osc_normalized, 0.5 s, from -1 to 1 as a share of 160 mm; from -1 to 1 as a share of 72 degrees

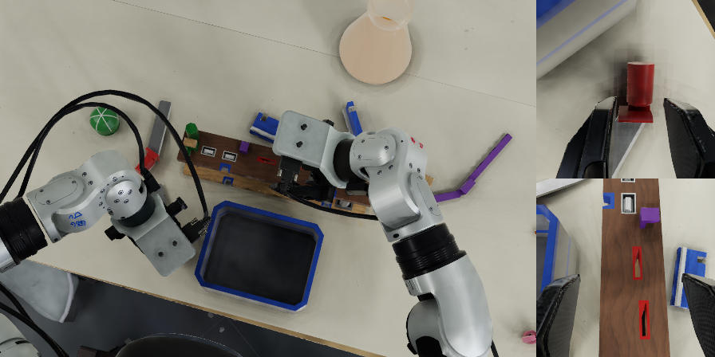R 334 -11 103, 3 71 -71, 100 -4 0, 58. L 215 117 29, -22 -26 -94, -78 62 2, 26. Camera 102 -44 918, 25 6 -97, 22 -98 0

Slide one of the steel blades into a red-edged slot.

[0.000, 0.000, 0.000, 0.000, 0.000, 0.000, -0.40, -0.018, -0.018, -0.066, 0.000, 0.000, 0.000, 0.35]
